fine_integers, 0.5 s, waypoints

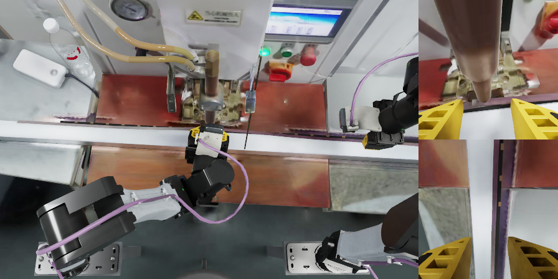R 282 -387 134, 1 13 -99, 100 -5 0, 31. L 310 -18 63, 94 -13 -33, -15 -99 -3, 46. Camera 37 -8 877, 30 -1 -95, 0 -100 1
28189,-38699,13362,-22056,-21019,-1502,3128,30960,-1795,6323,25049,-2159,17860,4569

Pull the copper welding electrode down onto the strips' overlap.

28162,-38691,13364,-22047,-21007,-1489,3254,32476,-1663,9526,23869,-2075,18904,4570
